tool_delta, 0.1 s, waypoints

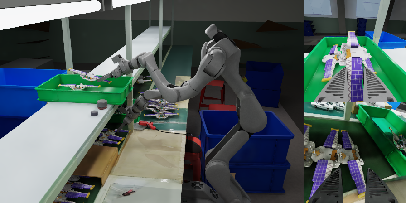R -234 953 2050, -49 76 44, 41 -24 88, 75. L -337 540 1912, -85 45 28, 30 -4 95, 47. Camera 1013, 0 34 94, 100 0 0

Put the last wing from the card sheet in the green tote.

R495500520500500500501 L468495525500500500456
